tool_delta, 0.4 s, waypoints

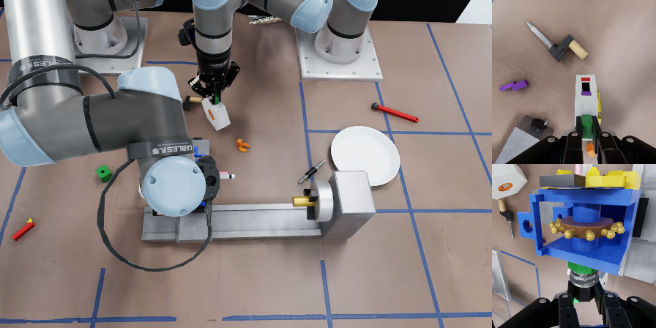R -153 656 331, -28 84 46, 4 49 -87, 27. L -41 685 577, -1 100 -1, 83 1 56, 13. Camera 792, 5 87 49, 100 -5 0

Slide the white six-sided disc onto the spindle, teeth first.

R503500499500501500473 L496501474500500495487
